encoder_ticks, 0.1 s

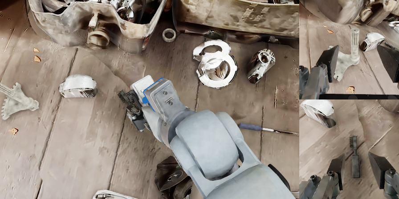R joints -54 68 -15 85 12 -36 -12, 429 17 85, 41 47 -79, 75 -66 0, 36. L joints 91 -41 -8 -71 -67 -28 34, 334 344 124, 83 -44 -34, -31 -87 39, 56. Camera 200 -52 747, 34 6 -94, 21 -98 2
1431,2817,1881,3013,2185,1640,1911,36,3080,1583,1951,1239,1285,1725,2435,56

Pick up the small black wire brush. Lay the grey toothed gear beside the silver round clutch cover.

1436,2809,1873,3022,2192,1635,1915,36,3088,1583,1945,1236,1282,1723,2437,56
